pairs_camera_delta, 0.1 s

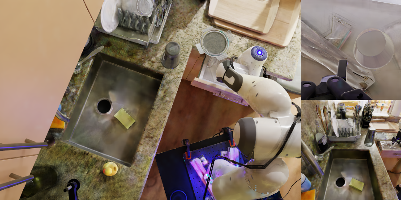R 437 -140 1287, 0 14 99, -98 -20 3, 72. Camera 1387, 0 -16 -99

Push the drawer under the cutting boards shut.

position x=-4 y=+51 z=-28 rotation rx=-0.5 ry=+1.4 rz=+2.8 grip=-1
